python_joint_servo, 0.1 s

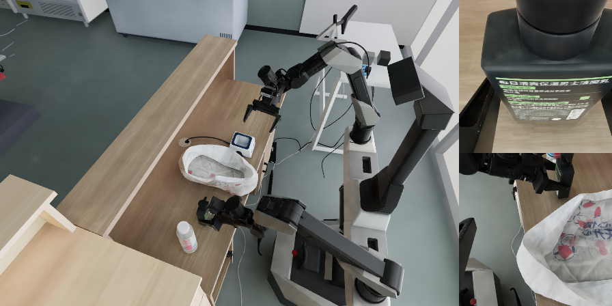R joints 18 116 -82 -4 51 -32, 427 -72 310, 25 91 -34, 96 -26 0, 100. L joints -15 156 -75 -65 9 -1, 563 199 58, 91 -9 -39, -10 -99 0, 62. Camera 355 597 982, 16 -60 -78, -97 -25 -1
right.servo_j([0.314, 2.023, -1.432, -0.065, 0.889, -0.565])
right.gripper.move(0.100)
left.servo_j([-0.254, 2.716, -1.300, -1.129, 0.156, -0.009])
left.gripper.move(0.062)

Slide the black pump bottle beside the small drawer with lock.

right.gripper.move(0.101)
left.servo_j([-0.253, 2.758, -1.331, -1.161, 0.162, -0.009])
left.gripper.move(0.022)
